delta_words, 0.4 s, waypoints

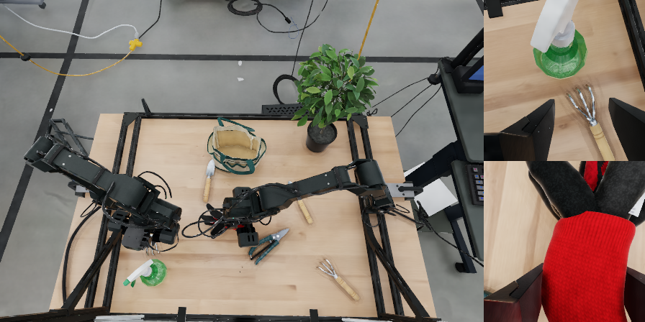R -14 948 214, -39 92 -4, -12 -1 99, 49. L -280 861 138, -14 90 -42, -98 -6 20, 40. Camera 1015, 0 91 42, 100 0 0

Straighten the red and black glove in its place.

R close 42 L right 16 up 54 near 48 tipnear 9 cw 13 close 1
